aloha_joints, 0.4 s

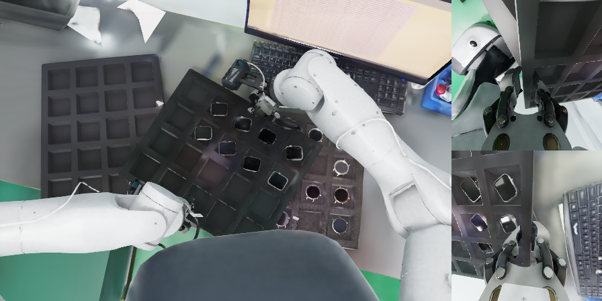R joints -24 -62 27 -71 -24 -16 71, 517 -92 99, 13 37 -92, 81 -58 -12, 19. L joints 2 -48 20 -126 -133 32 58, 264 94 91, 8 -14 -99, 81 -57 15, 21. Camera 191 4 994, 24 -2 -97, -7 -100 0
[0.041, -0.829, 0.341, -2.193, -2.314, 0.564, 1.010, 0.17, -0.414, -1.087, 0.477, -1.248, -0.424, -0.284, 1.241, 0.16]

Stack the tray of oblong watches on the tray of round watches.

[0.102, -1.054, 0.292, -2.157, -2.435, 0.323, 1.182, 0.00, -0.396, -1.042, 0.475, -1.199, -0.389, -0.471, 1.253, 0.00]
